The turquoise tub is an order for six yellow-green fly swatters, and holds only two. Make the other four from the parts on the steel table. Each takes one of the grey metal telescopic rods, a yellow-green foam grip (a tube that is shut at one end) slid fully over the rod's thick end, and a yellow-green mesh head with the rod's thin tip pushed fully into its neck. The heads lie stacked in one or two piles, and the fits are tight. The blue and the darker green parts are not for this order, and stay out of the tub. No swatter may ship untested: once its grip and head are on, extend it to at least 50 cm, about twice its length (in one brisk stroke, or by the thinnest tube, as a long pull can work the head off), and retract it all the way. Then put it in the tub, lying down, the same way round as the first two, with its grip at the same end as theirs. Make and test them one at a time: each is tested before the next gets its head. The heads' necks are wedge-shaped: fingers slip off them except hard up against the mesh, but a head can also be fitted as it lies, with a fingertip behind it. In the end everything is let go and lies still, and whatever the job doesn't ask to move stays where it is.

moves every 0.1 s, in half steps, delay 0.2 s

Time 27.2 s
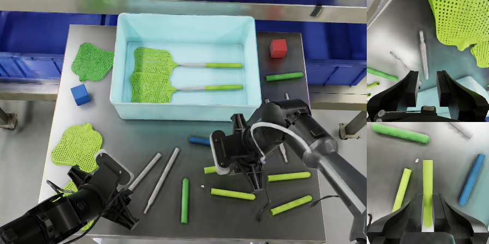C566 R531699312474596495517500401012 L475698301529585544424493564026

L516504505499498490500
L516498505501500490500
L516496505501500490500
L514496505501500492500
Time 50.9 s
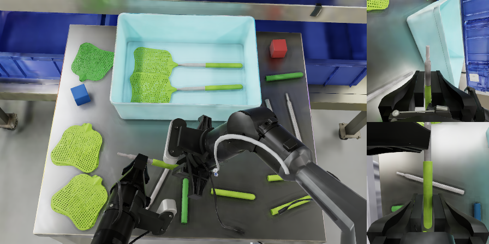C566 R503688308452588500485491401012 L485683312520544588529412538008

R496494498 L504496500500502500520
R498492500 L504494500
R498492500 L504494500
R500494500 L504494500
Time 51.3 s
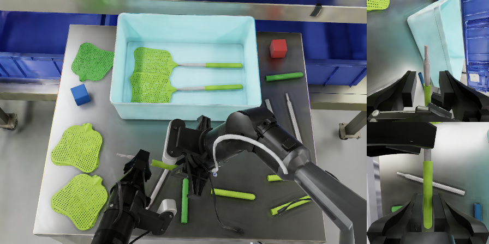C566 R502688308452588499486491401012 L485683312520544587530412538034

R500494500 L504496498
R522502499 L485484483498500498500
R542510495504498500490 L464474466496498496500
R554520498511490491490 L447484463485488493500
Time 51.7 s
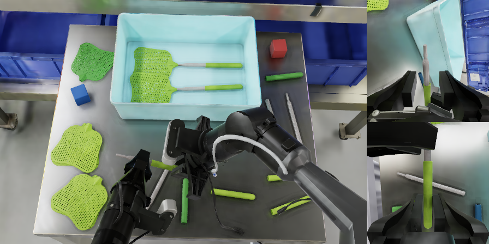C566 R502688308452588499486492401012 L486683312520544587530412537034

R554526502519484483490 L434504470475476492500
R547528507524480476490 L436524478467472490500
R545530509526478472490 L447528484465470488500
R541528509526476472490 L453528487465472488500
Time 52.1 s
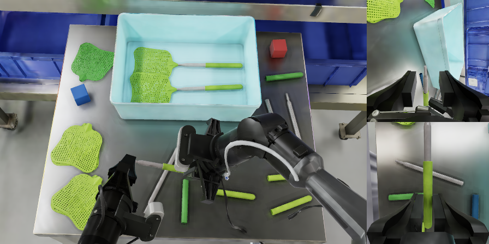C566 R509690307456590503490498401012 L478680307516550585523414546034

R539528507526474472490 L455526487465472486500
R539528509528474472490 L457528485463472486500
R539528509528474470490 L461528483463472484500
R539528511528474470490 L463530480463474484500
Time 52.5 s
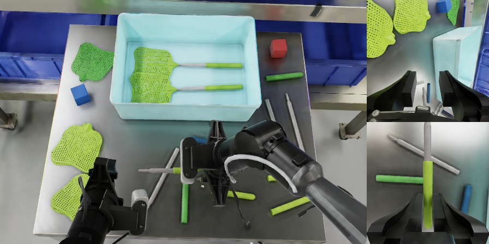C566 R515694308469594512505514401012 L468684305504566575505425566034

R541528515530474470490 L466530478463476484500
R531520512521482479490 L468528474465476482500
R521514511513490487490 L472528472465476480500
R513508509508496493490 L474528468465476480500
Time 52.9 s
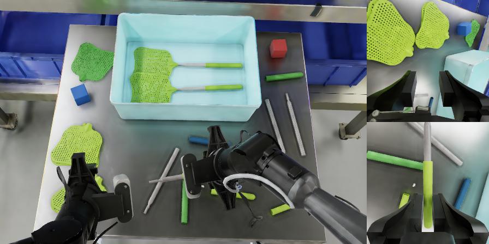C566 R519697309478596519519524405012 L460687303497578563490437577034

R509506507506498496490 L478528465464476478500
R509506507504498496490 L479528461464476478505
R509508507504498494490 L481528461464474476505
R508506505504498496490 L483526459466474476505
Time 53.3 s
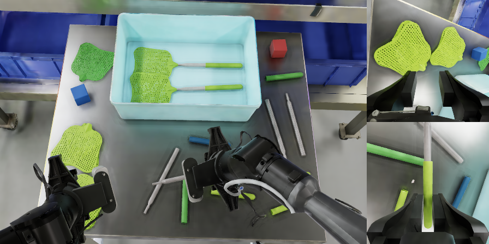C566 R520697309480595522521526406012 L452690298493588547472453584035

R506506504 L485526459466474474500
R502504502 L487526459468474474500
L487528459466474474500
L489530459468476476505
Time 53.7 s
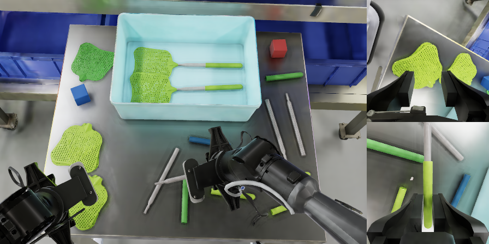C566 R521698310481595523522527406012 L443694291493596526452474584040

L493530462472478476505
L500526470476482478500
L509528481485488481500
L517530491491492485500
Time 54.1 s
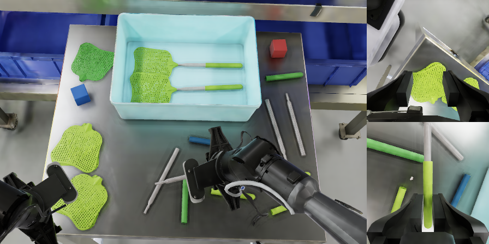C566 R521698310481595523523527406012 L437696285496599511440489580045

L522534495493494486500
L524532498495494486500
L526532502497494486500
L526532506499496484500
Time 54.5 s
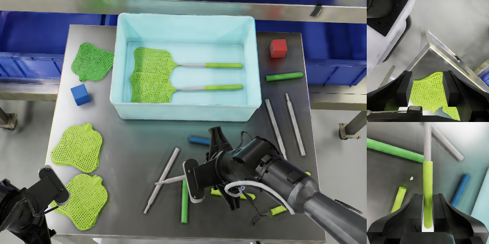C566 R521698310481595523523527406012 L435699282498600505437494578045

L526530506499496484500
L529524508499496486500
L529520510499496486500
L529516510501496488500
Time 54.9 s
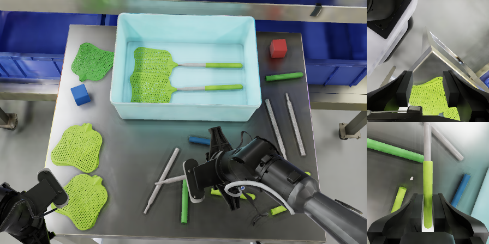C566 R521698310481595523523527406012 L435701281499600504436496577045

L529516510501496488500
L529516508501496488500
L529516508501496488500
L525512508501496488500
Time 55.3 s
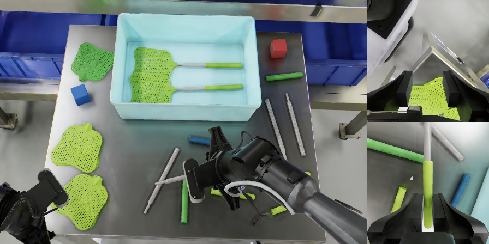C566 R521698310481595523523527406012 L435702281499600504436497577045

L518506507501498492500
L510502503
L504500502
hold
